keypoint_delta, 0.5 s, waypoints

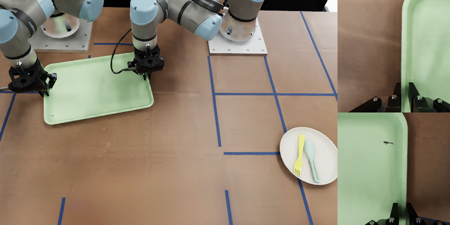R -402 780 518, 0 100 0, -97 0 -24, 12. L -44 780 606, 0 100 0, -97 0 -24, 12. Camera 801, 4 87 50, 100 -5 0

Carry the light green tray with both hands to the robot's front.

R500483500489501497512501503 L500483500512500502488500497
